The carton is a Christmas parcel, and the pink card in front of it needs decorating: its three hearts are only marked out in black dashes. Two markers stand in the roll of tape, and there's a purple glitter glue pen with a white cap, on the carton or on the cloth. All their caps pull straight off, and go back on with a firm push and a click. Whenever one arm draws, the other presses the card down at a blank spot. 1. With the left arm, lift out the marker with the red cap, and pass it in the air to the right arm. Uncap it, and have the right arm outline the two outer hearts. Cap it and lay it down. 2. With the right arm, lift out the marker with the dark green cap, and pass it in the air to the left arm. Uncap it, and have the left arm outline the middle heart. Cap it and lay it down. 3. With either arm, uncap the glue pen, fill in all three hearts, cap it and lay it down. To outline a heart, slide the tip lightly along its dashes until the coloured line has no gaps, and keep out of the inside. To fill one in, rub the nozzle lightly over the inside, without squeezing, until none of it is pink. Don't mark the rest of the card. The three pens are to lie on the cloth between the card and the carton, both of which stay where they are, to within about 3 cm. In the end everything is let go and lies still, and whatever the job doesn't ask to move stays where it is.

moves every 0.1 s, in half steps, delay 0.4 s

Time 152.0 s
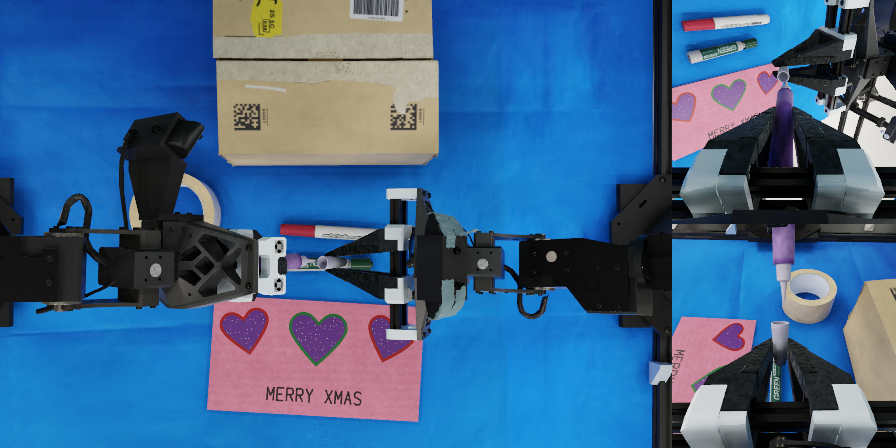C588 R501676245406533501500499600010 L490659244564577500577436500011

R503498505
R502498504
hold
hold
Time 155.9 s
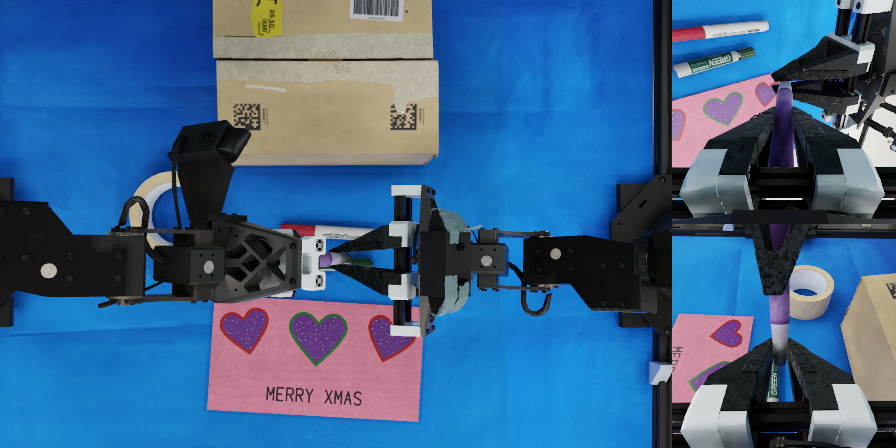C588 R502677246406534501501499600010 L498668245563578500578437500011

L498502496
L497504497
L497504497
hold
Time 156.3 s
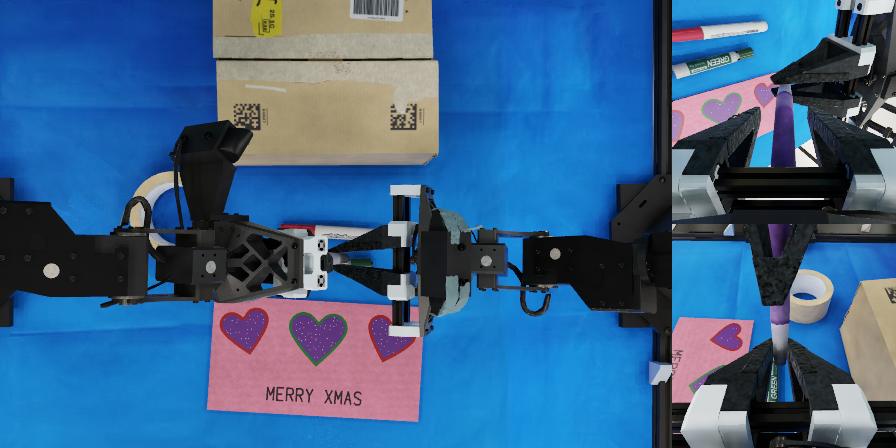C588 R502676246405533501501499600010 L498668245563577500577437500040

hold
L494498500
L492494501
L480480502
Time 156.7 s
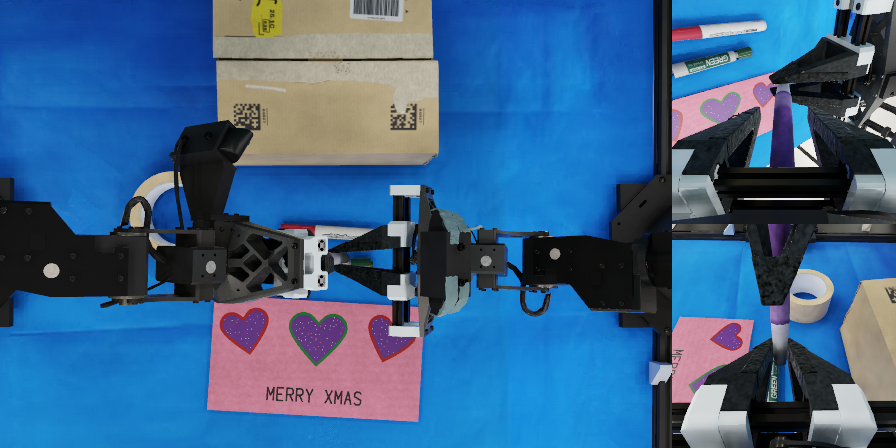C588 R502676246406533501501499600010 L498668245564577500577436500040

L470466501
R498504499498500499490 L457448501
R500512497500498494490 L448438500
R499524492496498486490 L438440500
R502538488495498478490 L429444500
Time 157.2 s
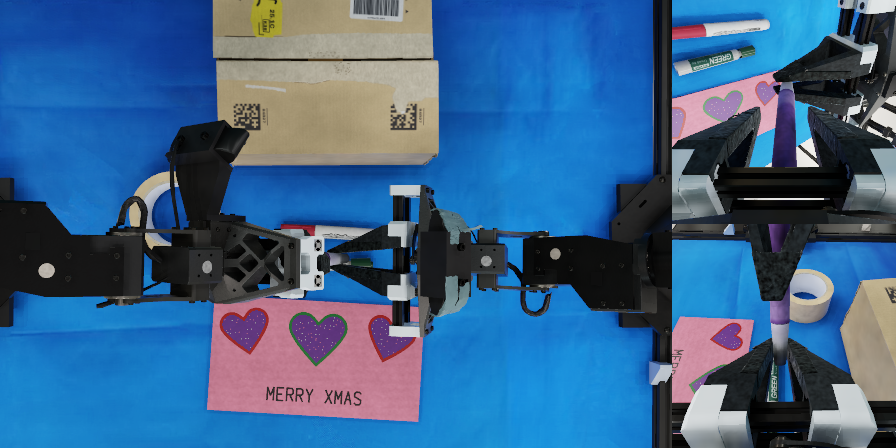C588 R502676246406533501501499600010 L497667245563578500578437501040

R501534490497498482490 L446464502
R503540487495496478490 L443476502
R505550481493496471490 L432482500502502504500
R508550481496496471490 L435482503
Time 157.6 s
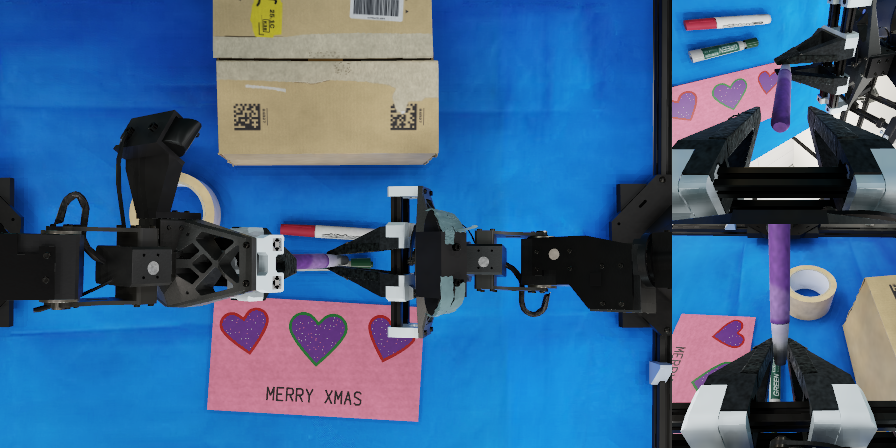C588 R501677246407537500500500600010 L488657245563577500577437501040

R511550481497496469490 L431490502
R512550479496496468490 L423498501
R514550480497496469490 L425500502
R520554480496496465490 L453504503
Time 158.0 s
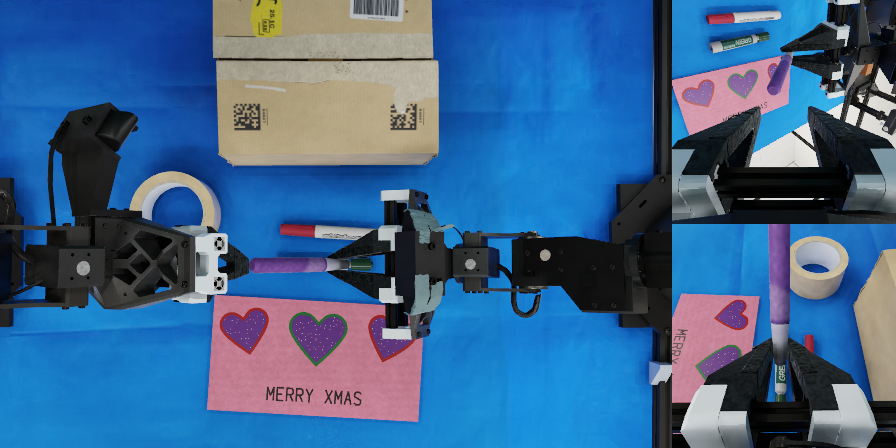C588 R502683244413549498499503600010 L478652245563578500578437501040

R526558478496496458490 L480506502
R534558479497496453490 L494508500
R538556480497498453490 L497508500
R543550484500498453490 L497506500
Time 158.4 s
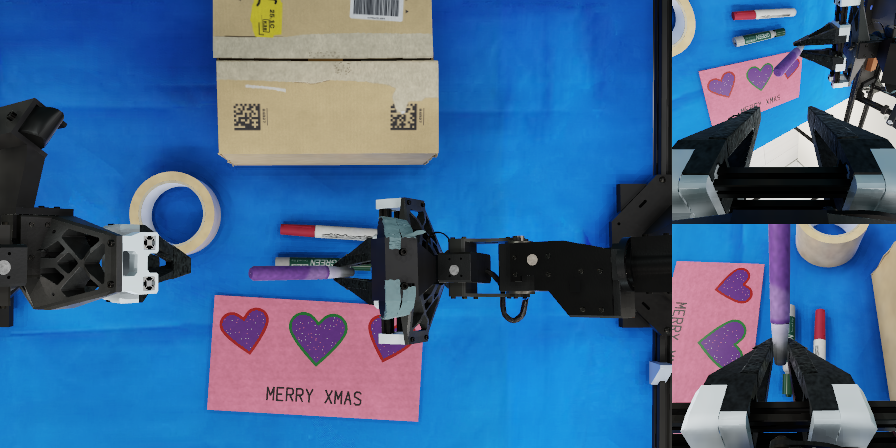C588 R504690242422563496499505600010 L466650245563577500577437501040

R547546485500498453490
R546544486500500456490
R543542489502500460490
R529532493502500473490
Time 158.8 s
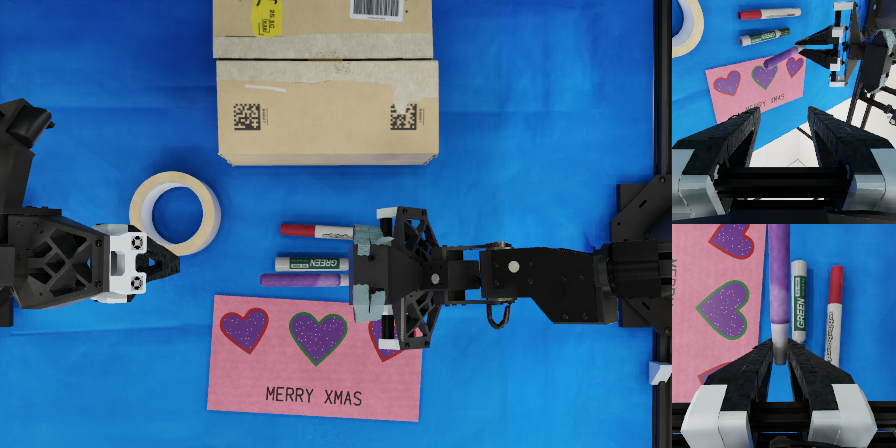C588 R510699239443582493500508600010 L464651245563578500578437500040

R522530495501498480490
R517530496502500486490
R517532496502500486490
R512524495501498490490
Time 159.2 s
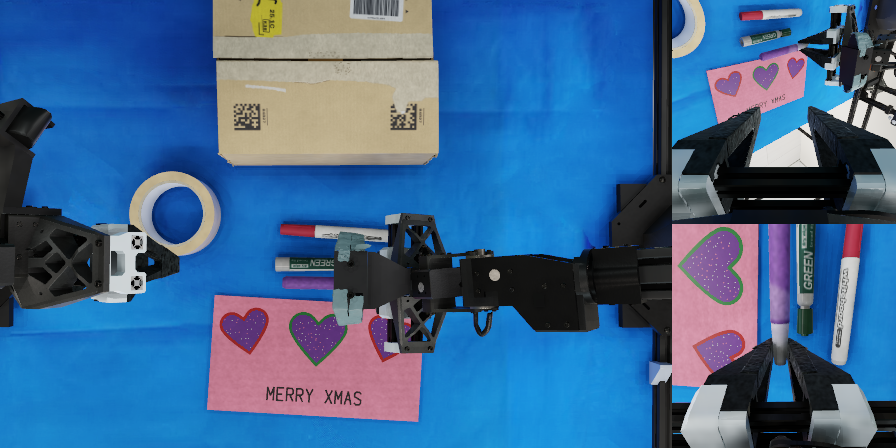C588 R516704238461592494502507600010 L464651245562578500578438500040

R510522495501498493490
R507522495
R507524495
R505524494
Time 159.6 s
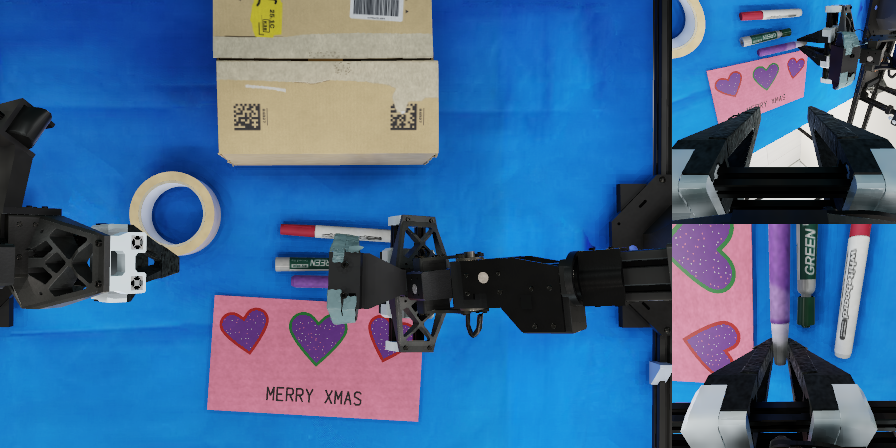C588 R518707238468595495503506600010 L464651245562578500578438500040

R508524494
R510522495
R512518495
R514514496
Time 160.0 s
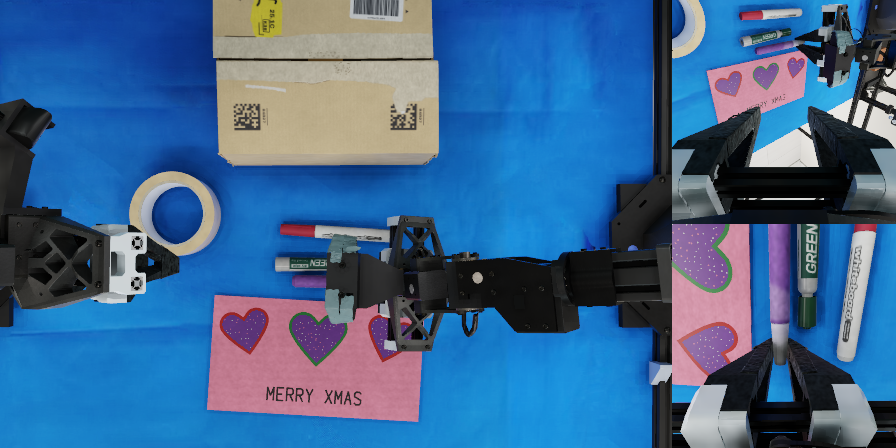C588 R518710238469595495503506600010 L464651245562578500578438500040

R514514496
R514514496
R514514496
R514512496
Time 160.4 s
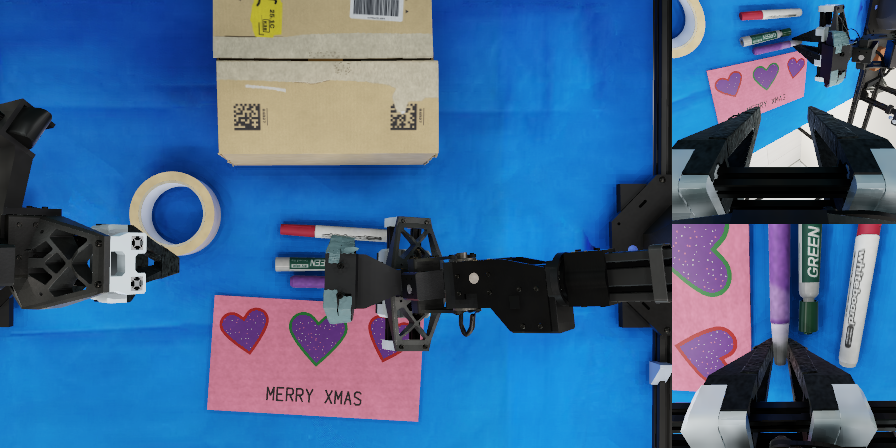C588 R517711238469595495503506600010 L464651245562578500578438500040

R511508499
R506504500
hold
hold
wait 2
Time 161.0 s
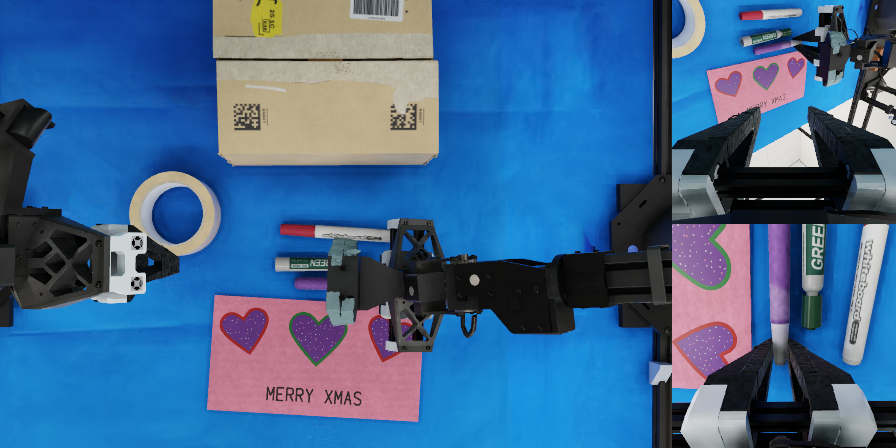C588 R519712237470595495502506600010 L464651245562578500578438500040

R500500500500500500517
R500500500500500500517
R500500500500500500514
hold
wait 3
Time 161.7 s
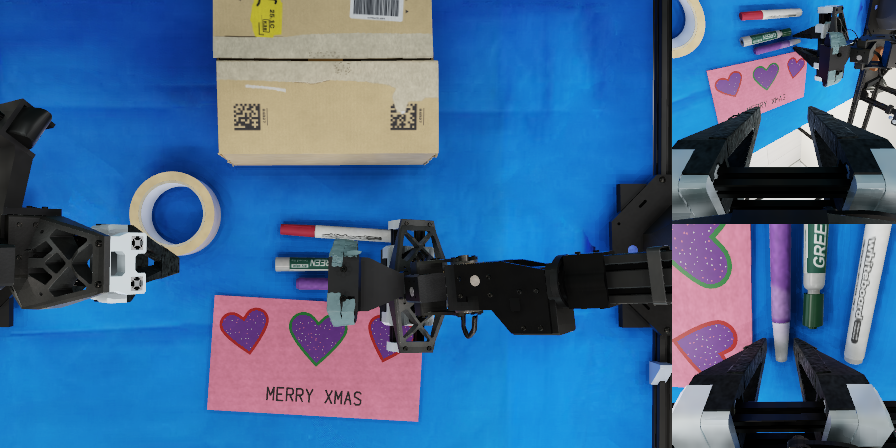C588 R519712237470595495502506600024 L464651245562578500578438500040

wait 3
R499498502
R500490503
R500480503
R500460503
R497442503
R497418503
R496400502499500507500
R503386503499500507500
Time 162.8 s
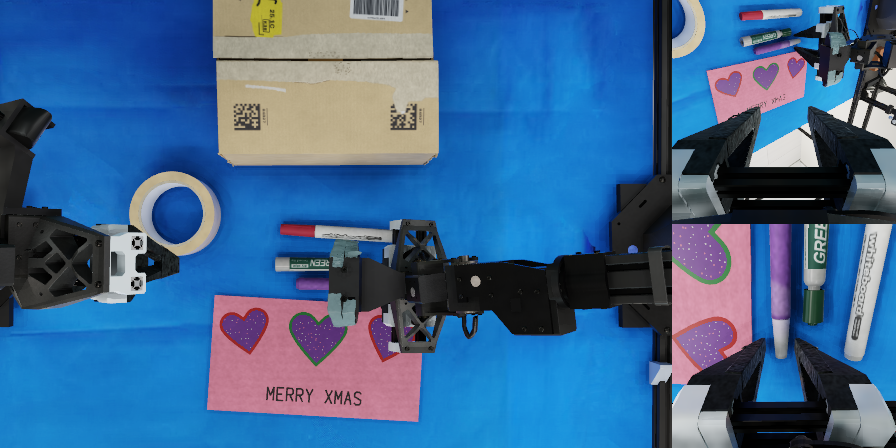C588 R520712237472596495502506600025 L464651245562578500578438500040

R510380503499500507500
R520378504
R529378503
R516414500
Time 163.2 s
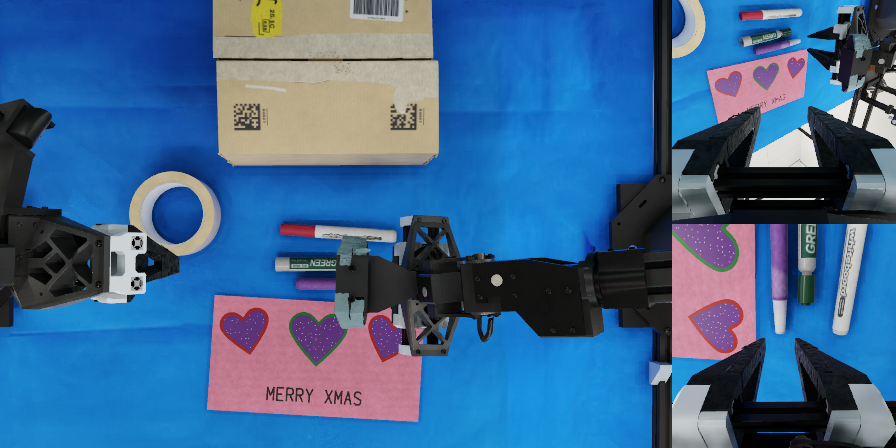C588 R522701238473596495502506600025 L464651245562578500578438500040

R501450498
R491476498
R490482497
R490482497
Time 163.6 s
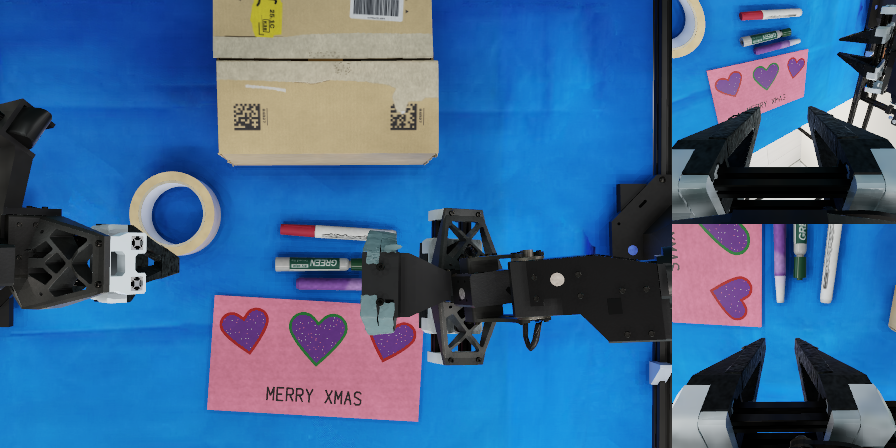C588 R528683239472596495502506600025 L464651245562578500578438500040

R490482497
R491486498
R494492498
R498496499
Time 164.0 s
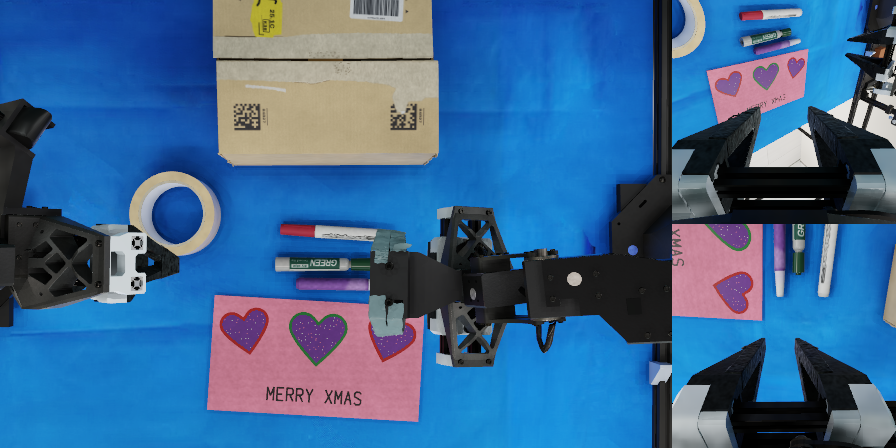C588 R528681239472596495502506600025 L464651245562578500578438500040

hold
hold
hold
hold
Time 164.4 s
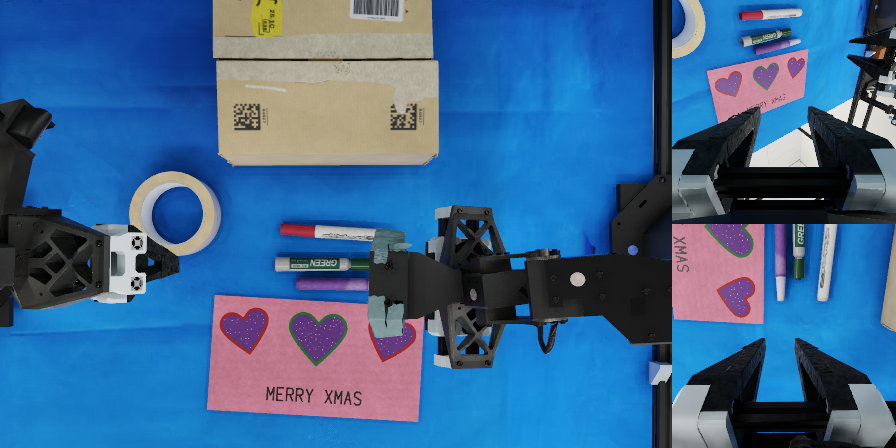C588 R527679239470595495502506600025 L464651245562578500578438500040

hold
hold
hold
hold
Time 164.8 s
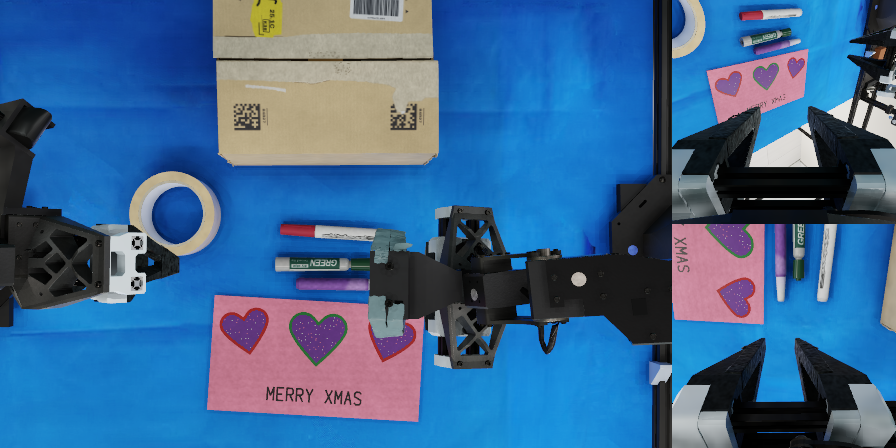C588 R527679239470595495502506600025 L464651245562578500578438500040

hold
hold
hold
hold
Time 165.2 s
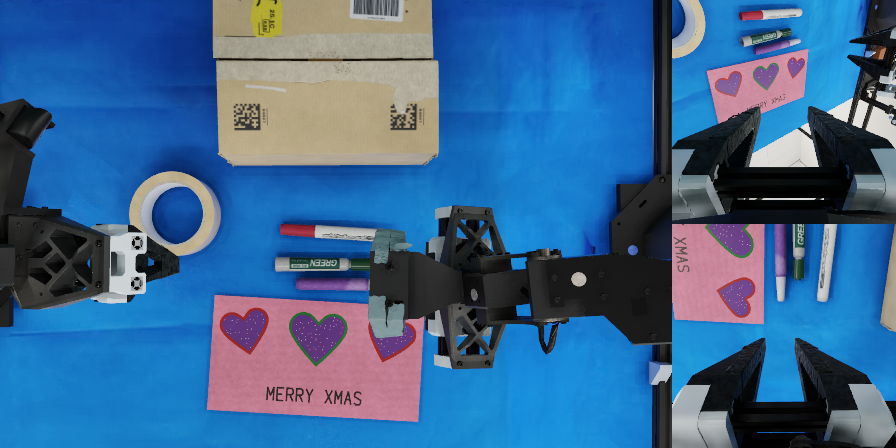C588 R527679239470595495502506600025 L464651245562578500578438500040

hold
hold
hold
hold
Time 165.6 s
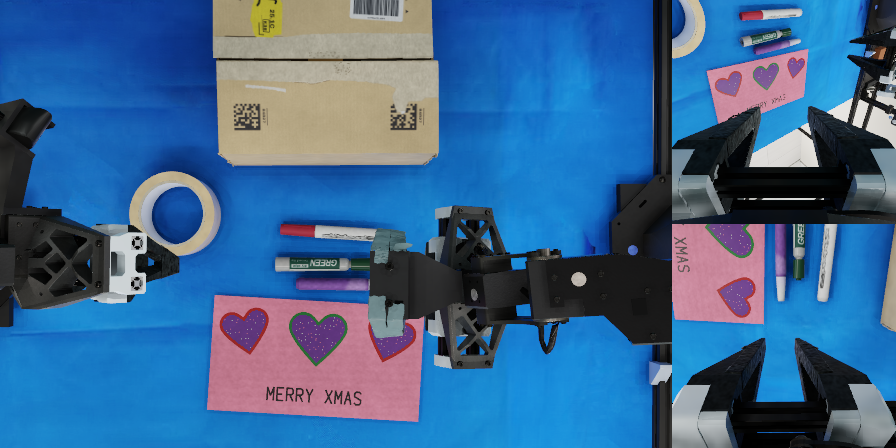C588 R527679239470595495502506600025 L464651245562578500578438500040

done
